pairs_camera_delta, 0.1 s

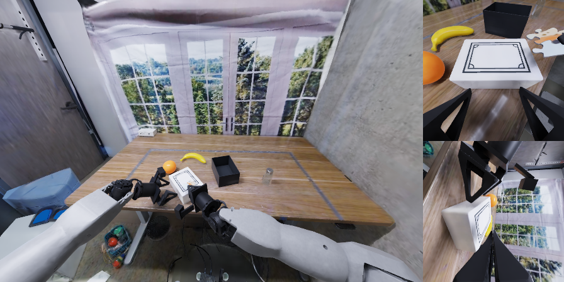R -92 200 583, -60 -22 77, -11 -93 -36, 2. L -196 232 648, 66 23 71, 60 40 -69, 89. Base. Camera 574, 0 -86 -51

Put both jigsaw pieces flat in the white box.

R: position x=+19 y=-34 z=+10 rotation rx=-3.9 ry=+3.5 rz=-1.2 grip=-2 | L: rotation rx=+0.1 ry=+0.0 rz=+0.0 grip=-1 | base forward=+0 left=+0 turn_left=+0.0
